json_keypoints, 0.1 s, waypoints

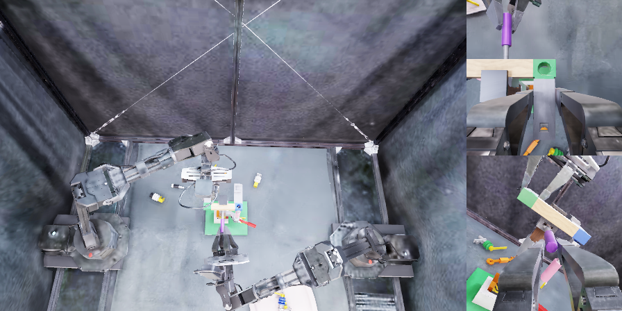R 17 28 208, 97 16 20, 1 -80 60, 11. L 115 80 238, -49 0 -87, -2 100 1, 22. Camera -214 17 1256, 43 -1 -90, 2 -100 3
{"right": {"points": [-99.0, 8.2, 183.4, 16.8, 39.8, 198.7, 17.0, 15.4, 217.1]}, "left": {"points": [173.3, 80.1, 342.9, 114.3, 100.4, 238.3, 115.1, 58.8, 238.1]}}

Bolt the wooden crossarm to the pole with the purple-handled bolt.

{"right": {"points": [-92.2, 8.2, 183.3, 23.4, 35.6, 203.4, 23.3, 19.6, 215.4]}, "left": {"points": [174.3, 79.5, 341.9, 114.4, 89.5, 237.9, 114.7, 69.5, 237.8]}}
